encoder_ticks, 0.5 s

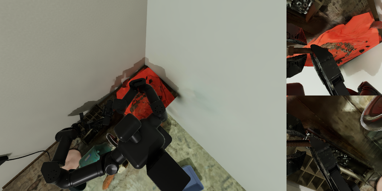R joints -69 -21 76 -132 20 63 81, 324 107 149, 8 40 -91, 74 60 32, 33. L joints 62 117 44 -107 102 40 -53, 305 125 142, -31 -85 -43, -54 -22 81, 22. Camera 31 -76 1218, 18 -18 -97, -69 -72 1
1265,1809,2918,541,2273,2762,2975,33,2755,3378,2551,827,3207,2501,1450,22

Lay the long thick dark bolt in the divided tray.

1250,1745,2863,474,2249,2763,3024,34,2735,3368,2547,828,3178,2526,1447,0
